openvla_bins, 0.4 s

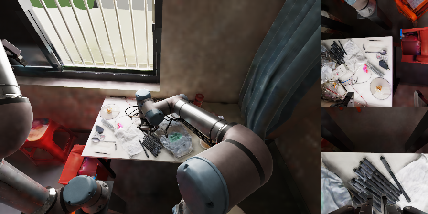R -69 170 889, 5 75 66, -100 1 7, 14. L -601 -166 598, 31 58 75, -95 16 27, 88. Camera 938, 3 -64 -77

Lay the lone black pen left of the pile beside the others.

114 152 140 122 90 92 42 128 128 128 128 128 128 255
